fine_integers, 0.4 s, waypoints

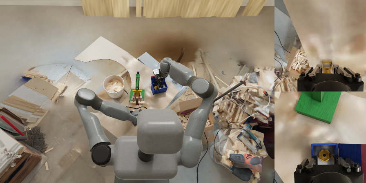R 584 -122 60, -3 14 -99, 96 29 2, 36. L 343 -54 6, 31 -31 -90, 75 66 3, 27. Camera -119 35 1295, 47 0 -88, 0 -100 -1
58446,-12209,6003,-18111,-24350,-1460,3623,34271,-5391,626,11236,24619,-2219,2670

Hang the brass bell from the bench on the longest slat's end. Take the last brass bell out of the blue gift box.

58432,-12202,5881,-18098,-24368,-1484,0,34321,-5444,1300,11232,24617,-2217,0
